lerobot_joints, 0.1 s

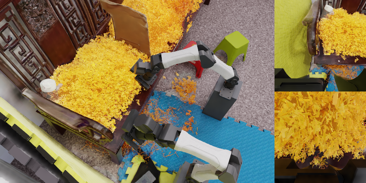R joints 30 138 119 -56 12 36, 433 -69 367, 33 -6 -94, -12 -99 2, 48. L joints 1 72 71 -40 0 0, 337 316 569, 75 2 -66, 2 -100 0, 73. Camera 149 631 1592, 23 -45 -86, -89 -46 0
{"right_j1.pos": 30.3, "right_j2.pos": 137.9, "right_j3.pos": 119.1, "right_j4.pos": -56.3, "right_j5.pos": 12.2, "right_j6.pos": 35.5, "right_grip.pos": 65, "left_j1.pos": 0.6, "left_j2.pos": 71.7, "left_j3.pos": 70.6, "left_j4.pos": -40.3, "left_j5.pos": -0.5, "left_j6.pos": -0.2, "left_grip.pos": 99}

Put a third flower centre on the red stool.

{"right_j1.pos": 29.6, "right_j2.pos": 138.1, "right_j3.pos": 118.1, "right_j4.pos": -54.7, "right_j5.pos": 11.4, "right_j6.pos": 34.5, "right_grip.pos": 53, "left_j1.pos": 0.6, "left_j2.pos": 71.7, "left_j3.pos": 70.6, "left_j4.pos": -40.3, "left_j5.pos": -0.5, "left_j6.pos": -0.2, "left_grip.pos": 99}
